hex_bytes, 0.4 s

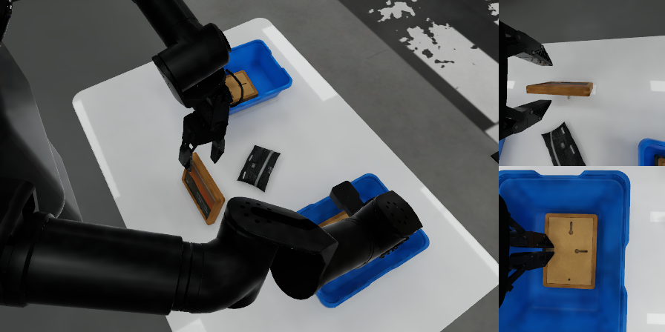R 242 885 257, -6 100 8, 86 1 51, 7. L -128 770 444, -18 96 -21, 83 26 50, 65. Camera 934, -1 87 50, 100 1 0

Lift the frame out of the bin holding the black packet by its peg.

8087FC7FA7F480A80DFFF80080080080080080058A
